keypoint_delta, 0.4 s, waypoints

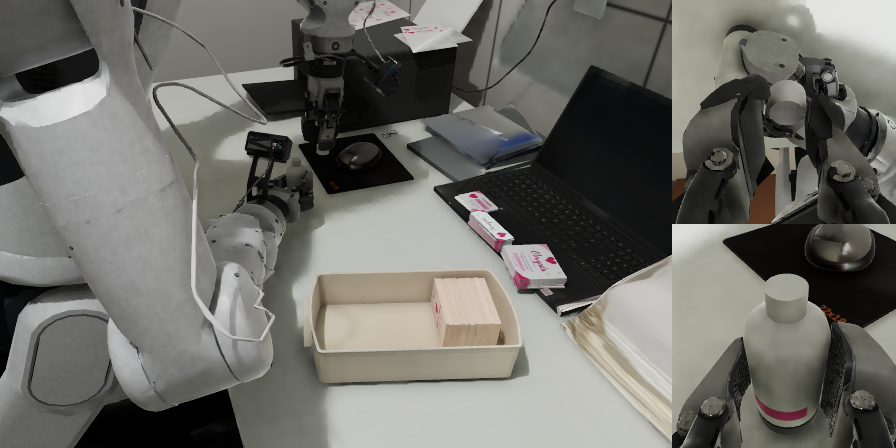R -67 494 831, 29 8 95, 96 0 -29, 40. L -21 401 805, -4 100 -6, 34 -4 -94, 18. Camera 551, 0 58 82, 100 0 0

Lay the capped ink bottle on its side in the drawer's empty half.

R505502467558500484480500504 L474507499520501525513500475
